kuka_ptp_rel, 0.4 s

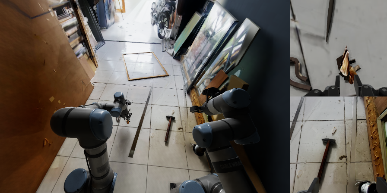R joints -72 -54 -112 -78 82 17, 377 -359 424, 46 0 -89, -1 -100 -1, 88. L joints -88 -109 -114 -49 84 10, 526 157 44, -2 -11 -99, -14 -98 12, 26. Camera -80 -44 986, 70 4 -71, 9 -100 3

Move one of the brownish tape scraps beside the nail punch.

L: PTP_REL {A1 -0.02, A2 -1.41, A3 -0.40, A4 1.85, A5 0.00, A6 0.03}
L: GRIP(23.0)
